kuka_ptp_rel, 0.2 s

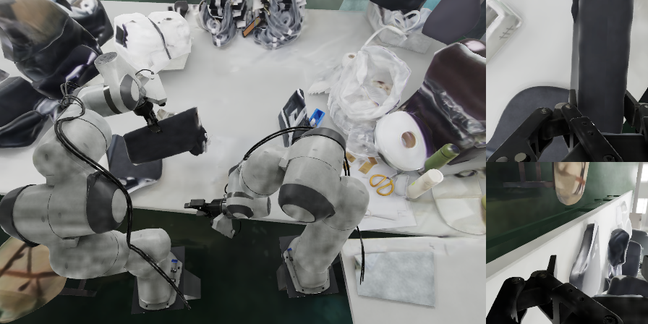R joints 50 5 10 -159 158 128 -86, 196 158 129, 18 91 -38, 7 38 92, 87. L joints 8 -11 -9 -126 -11 116 -105, 491 256 321, 0 -14 -99, -95 -30 4, 49. Camera -182 -46 1159, 49 -3 -87, -9 -100 -2

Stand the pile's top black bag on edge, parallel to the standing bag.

R: PTP_REL {A1 0.00, A2 0.00, A3 0.00, A4 0.00, A5 -0.06, A6 0.00, A7 0.00}
L: PTP_REL {A1 -1.75, A2 0.66, A3 -0.93, A4 0.55, A5 0.12, A6 0.39, A7 4.98}
L: GRIP(9.4)
